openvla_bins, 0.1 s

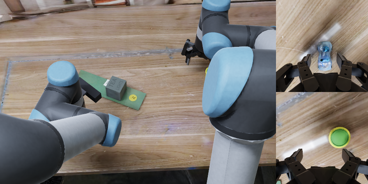R 220 -90 1195, 0 57 82, 92 32 -22, 85. L -192 115 1113, 0 56 83, 75 54 -37, 56. Camera 1009, 0 -57 -82

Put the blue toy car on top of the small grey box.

128 128 128 128 128 128 255 128 128 128 128 128 128 168
